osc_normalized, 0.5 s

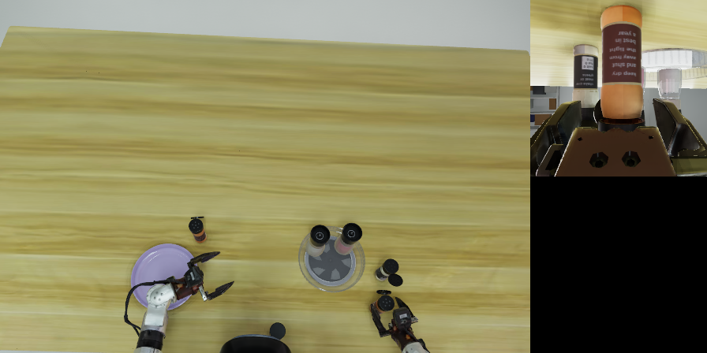R 211 -340 86, 86 28 -44, -31 95 0, 65. L 265 100 165, 50 -86 -11, 86 50 0, 78. Camera 21 -2 1218, 44 0 -90, 5 -100 2

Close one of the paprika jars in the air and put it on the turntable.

[0.001, 0.000, -0.014, 0.000, 0.000, 0.000, -0.64, 0.000, 0.000, 0.000, 0.000, 0.000, 0.000, -0.98]
